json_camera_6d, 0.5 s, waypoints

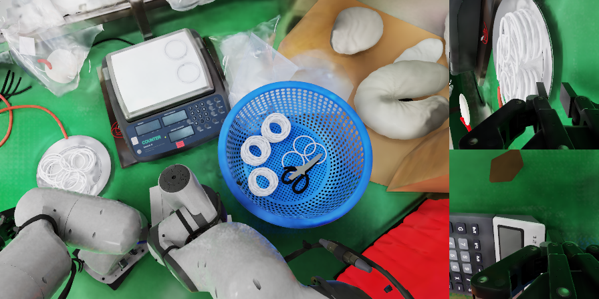R -82 207 994, 7 43 90, -15 -89 43, 0. L -573 178 973, 48 -53 70, -28 66 69, 24. Camera 1033, 0 -31 -95
{"right": {"position": [-0.082, 0.207, 0.994], "rotation": [-0.986, 0.165, 0.001, -0.148, -0.889, 0.433], "gripper": 0.000}, "left": {"position": [-0.573, 0.178, 0.973], "rotation": [0.833, 0.527, -0.170, -0.280, 0.665, 0.693], "gripper": 0.024}}

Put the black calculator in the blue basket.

{"right": {"position": [-0.081, 0.213, 0.985], "rotation": [-0.984, 0.174, -0.028, -0.169, -0.885, 0.434], "gripper": 0.000}, "left": {"position": [-0.572, 0.178, 0.973], "rotation": [0.832, 0.527, -0.171, -0.279, 0.665, 0.692], "gripper": 0.024}}
